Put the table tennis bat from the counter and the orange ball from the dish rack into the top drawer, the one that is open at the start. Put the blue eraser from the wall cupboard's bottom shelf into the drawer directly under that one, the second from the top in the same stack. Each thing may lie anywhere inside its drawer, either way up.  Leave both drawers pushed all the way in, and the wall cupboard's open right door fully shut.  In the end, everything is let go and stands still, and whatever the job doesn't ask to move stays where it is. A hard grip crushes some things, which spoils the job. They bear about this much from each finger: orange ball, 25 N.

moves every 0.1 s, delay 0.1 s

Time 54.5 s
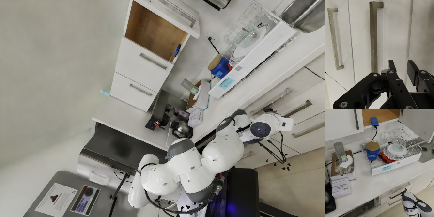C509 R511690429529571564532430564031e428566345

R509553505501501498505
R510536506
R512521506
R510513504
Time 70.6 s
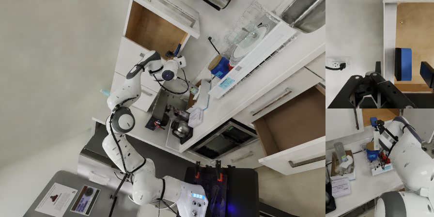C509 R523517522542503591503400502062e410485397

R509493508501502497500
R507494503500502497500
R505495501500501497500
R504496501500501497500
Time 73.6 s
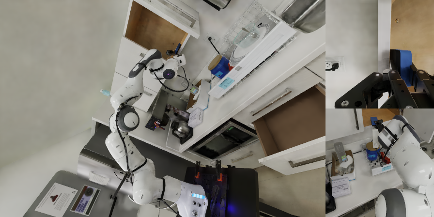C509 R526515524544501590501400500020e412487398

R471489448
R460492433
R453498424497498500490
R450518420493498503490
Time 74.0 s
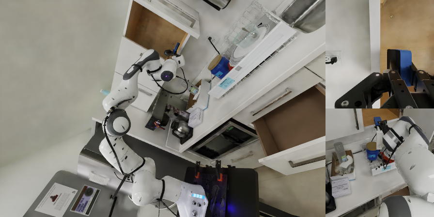C509 R522511509545499589499400499020e403479392

R450535420489498506490
R452555421485499510490
R455567423482498512490
R458573424481498513490
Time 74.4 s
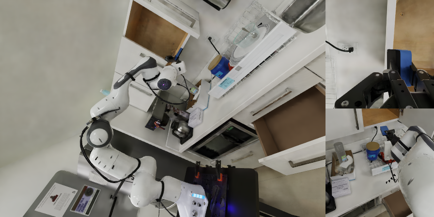C509 R513525487545513588503401512020e389470387

R461574425481498513490
R463574426481498514490
R464573427481498514490
R464572428482499514490
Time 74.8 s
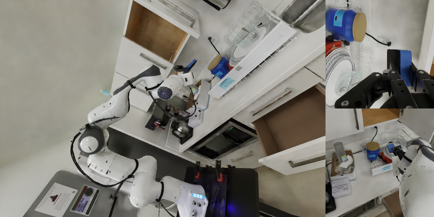C509 R506548466543536583513407533020e382467386

R465571429482499514490
R468573432482499513490
R471575434482500513490
R478581445483501512490
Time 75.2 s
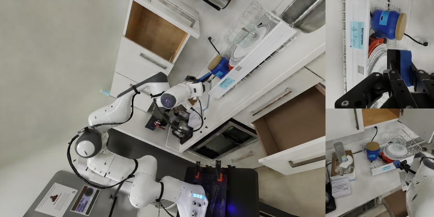C509 R499571445538555575521416550020e383467384

R484588455484501512490
R491596466486500511490
R496602472487499510490
R501607475488499509490e573540490
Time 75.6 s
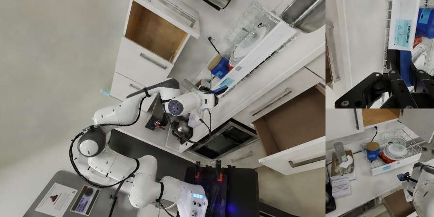C509 R495593434534568565530427561020e390471381

R505608477488499508490e576548494
R509610477487499507490
R510609478487499507490
R511609480489500506490
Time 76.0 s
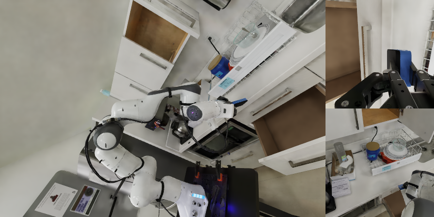C509 R493626426526579555535439571020e411485378

R512609481490500505490
R513608487494500502490
R514608492497501500490
R515607496500501499490e545592505
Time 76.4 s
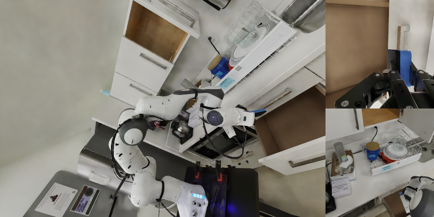C509 R494655423523583550537445575020e428505377

R516608497501501498490e537596508
R518605503503500497490
R521600510505500495490
R526590522510500493490
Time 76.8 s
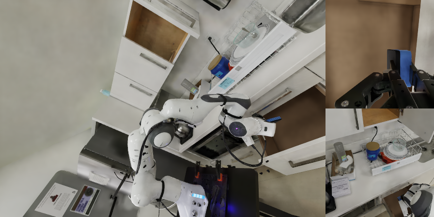C509 R495684423523582553537442573020e437530377

R530582530513501491490
R531571533513501491490
R531564534512501491490
R528554530508500493490
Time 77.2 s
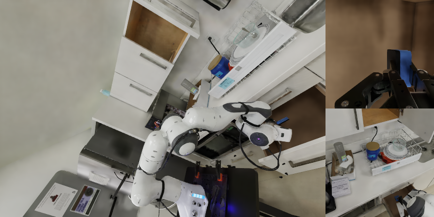C509 R500702432528573562534432565020e439551378

R524547527505500495490
R519538522502499497490e485552534
R516531518e485543533
R512521512
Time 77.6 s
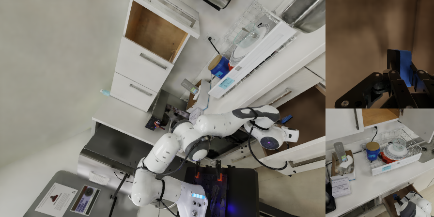C509 R505716439532568566531427561020e436569384

R509513508
R507507504
R505504501
R503503499
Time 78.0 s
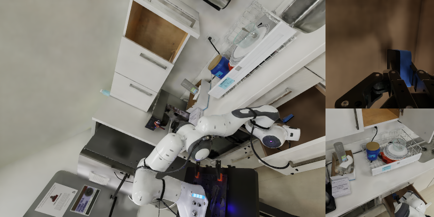C509 R507718441533568565530427561020e434574388

R501502500
R499502501
R498502502
R498501502
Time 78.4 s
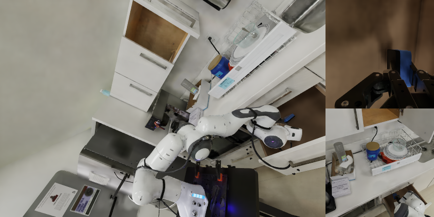C509 R508719441533568566530426560020e433574389

hold
hold
hold
hold
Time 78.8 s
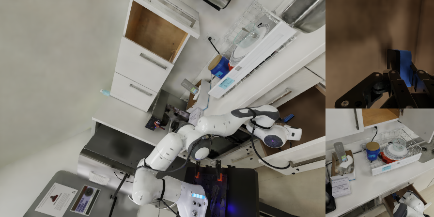C509 R507719442532568566530427561020e433575390

hold
hold
hold
R500499500500500500522
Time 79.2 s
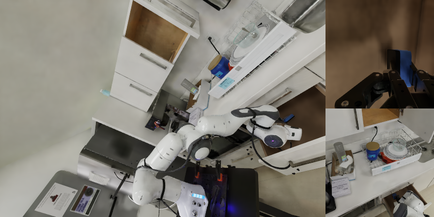C509 R507719441532568566530427561020e433575390

R500499500500500500522
R500499500500500500522
R500499500500500500513
R500499500500500500505
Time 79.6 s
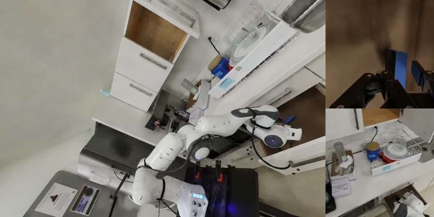C509 R507719441531568566530427561042e433575390

hold
hold
hold
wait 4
R500505499499500500511
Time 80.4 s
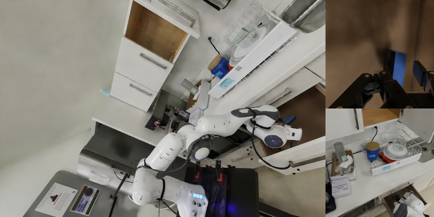C509 R507719441531568566530427561042e433575389

R499511498498500501511
R498514495497500501514
R497518492496501502506
R493506483495501502505
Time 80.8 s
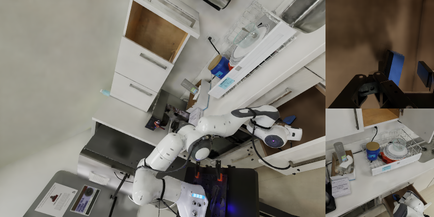C509 R507720441531568566531427561060e433575389

R491493475494501502500
R488469466492500502500e518445492
R485447458491500503500e522419489
R483426452488499504500
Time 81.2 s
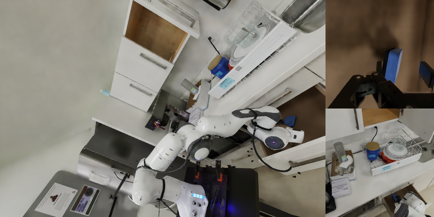C509 R505719436530571564533430563060e434571388

R479411448486499506500
R474411441485499507486
R468416436485499507486
R461435424487499508469
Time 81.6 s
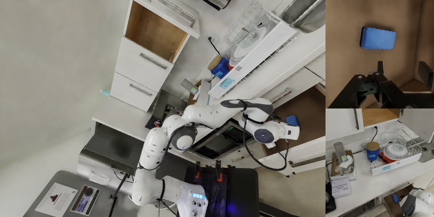C509 R506696420528579554535439571047e439544383

R458452414488499508479
R457468406490500507460
R460477403491500507469
R465489409493500505473
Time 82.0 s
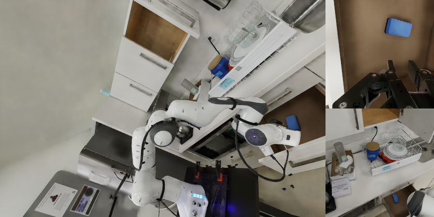C509 R497685393522587544538451578017e437527377

R471498415495500504483
R478518428498501503492
R484535438
R490554454
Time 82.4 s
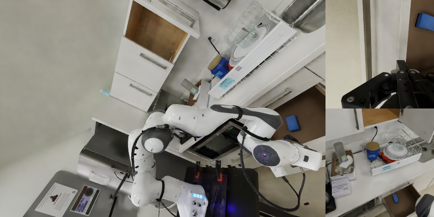C509 R489687368519589541541455580000e436528369

R497570466
R504575483499498498500
R509575495498497498500
R514560505498497497500
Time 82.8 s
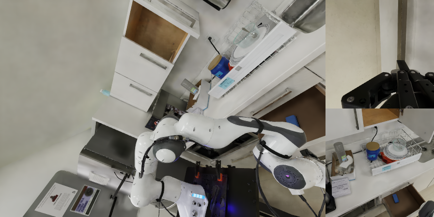C509 R485705361517589541543455579000e437541364

R518545510498497497500
R518527507498498497500
R516515502497498497500
R513508498497499497500
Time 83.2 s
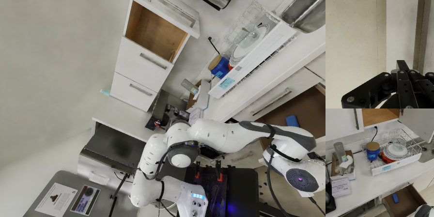C509 R487715364517589542540454579000e438552365

R510505496497500498500
R507504496
R506504496
R505504496
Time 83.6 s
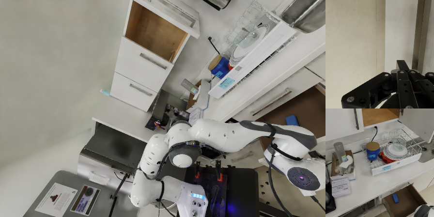C509 R489715364518589542540454580000e438553365

R503504497
R502503499
hold
hold
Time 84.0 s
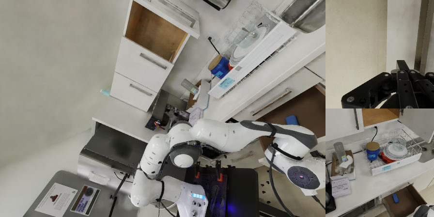C509 R489716364519590540540456580000e438554366

hold
R499499498
R499499499
hold
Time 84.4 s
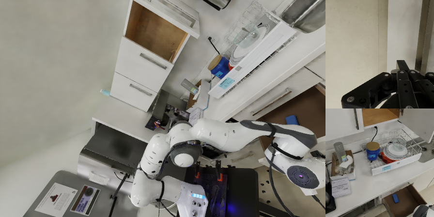C509 R490717363519590540540456581000e438555366

hold
hold
hold
hold
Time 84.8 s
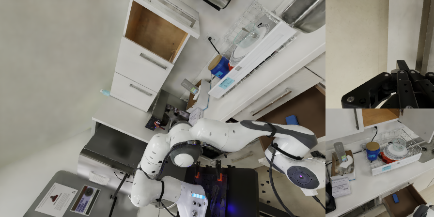C509 R490717363519590540540456581000e438555366

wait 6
R501499505
R503499509
R506499515
R509499519
R511499523
R514499525
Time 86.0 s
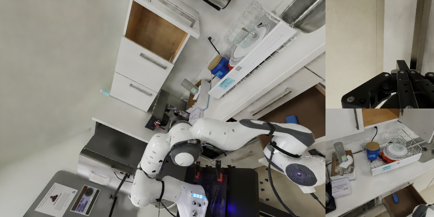C509 R490716366519590540539456581000e438555368

R516499534
R519499542
R521499553503502500500
R522500560504502499500
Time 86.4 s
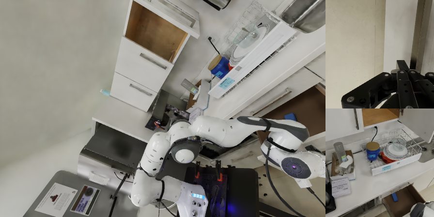C509 R493716373519590539538456582000e438555371

R522500570507502498500
R522501576509502497500
R522502579511502496500
R523502581512501495500
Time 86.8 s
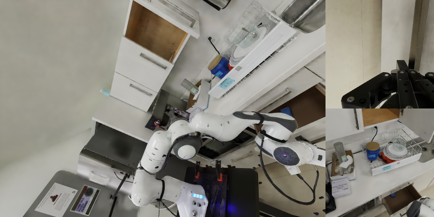C509 R497716391521587545538450578000e439556376

R523502581512501494500
R524502580512500494500
R523502579512500493500
R523503579512500493500
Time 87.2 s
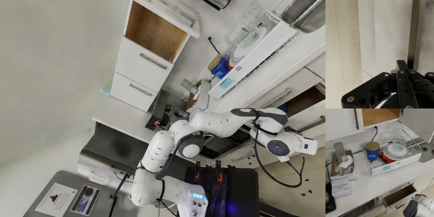C509 R501715412525581554536441572000e438560381

R522503574511500494500
R522503569510500494500
R521503556508500495500
R520503545506500496500
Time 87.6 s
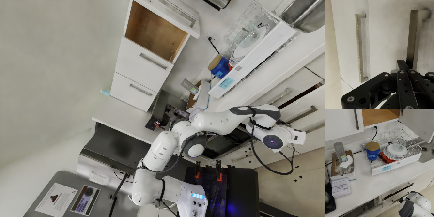C509 R505715431528574561533433567000e437565385

R518504533504501498500
R517504526503502499500
R516503520502502500500
R514503518e493515519
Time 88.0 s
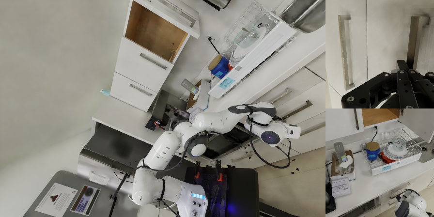C509 R508715439529572563530431566000e435569389

R513502515e494512516
R512500515
R511499515
R511497515503502500500
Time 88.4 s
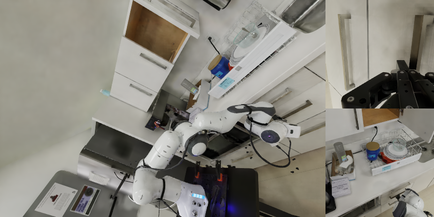C509 R508717439529573562531432566000e435570391

R511497514503502500500
R511496514503501500500
R510496514503501500500
R510495514503501500500
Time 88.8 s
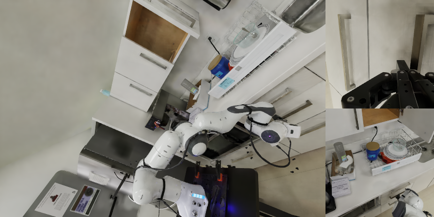C509 R509717439529573562531432566000e434571392

R510495514503501499500
R510494513503501499500
R509494513
R509493512
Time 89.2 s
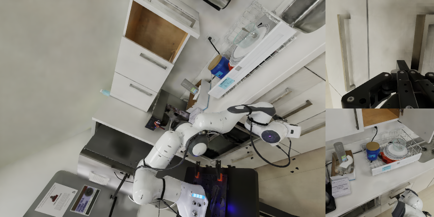C509 R509718439530573562532432566000e434572392

R509493512
R509492511
R509492511
R506483500
R503474488
R499458471
R495443455503500499500
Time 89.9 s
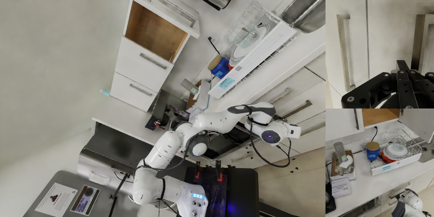C509 R509717439530573562532431565000e434570391

R497424449505499498500
R494414447505498499500
R494405455507497499500
R495399464508495499500
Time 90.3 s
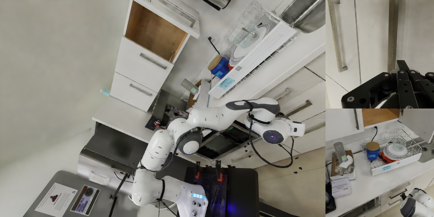C509 R516696427535567566530425559000e438552381

R495395471509494498500
R496395474509494499500
R496396475509495500500e482417479
R497398475509495500500
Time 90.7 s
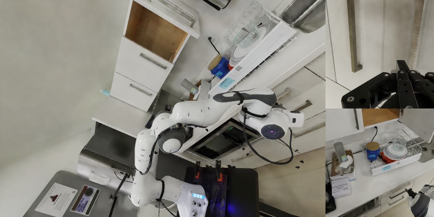C509 R524665421536556574522417552000e437531373

R498399474509495500500
R499401474509495500500
R500402473510496500500
R501404473510496500500
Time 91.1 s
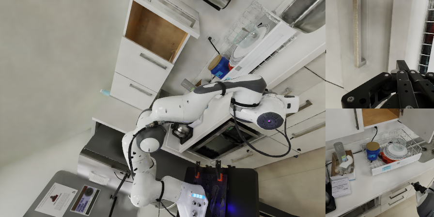C509 R532634417536546582516411543000e432514369

R502405474509496500500
R504407476509496501500
R508408482508497501500
R513409486508497500500
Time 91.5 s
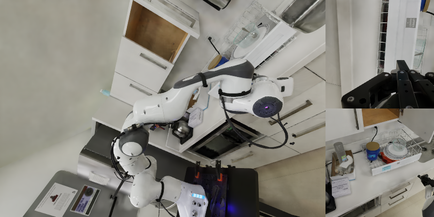C509 R537608413535535587512406533000e427504366

R518411490508497500500
R522412493508497499500
R524413494508497499500
R526414493508497499500
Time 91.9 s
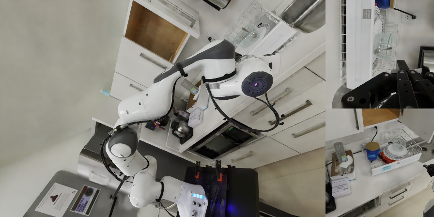C509 R547574414534523591507403522000e422497365

R528414493509497499500
R529415492509497499500
R526420496508497500500
R523425500507498500500
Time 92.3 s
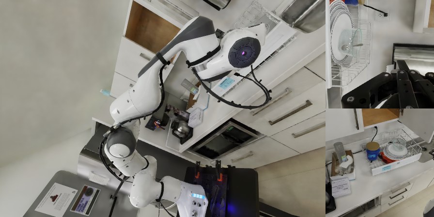C509 R554548415532514594503401514000e422496366

R515437509504499501500
R508446516502499502500
R502459519
R498466519499501503500
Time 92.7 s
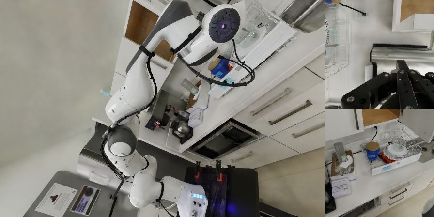C509 R559524422529507595500400507000e421495367

R498482508498502503500
R500495498498503503500
R502504491498503503500
R503509487498504503500
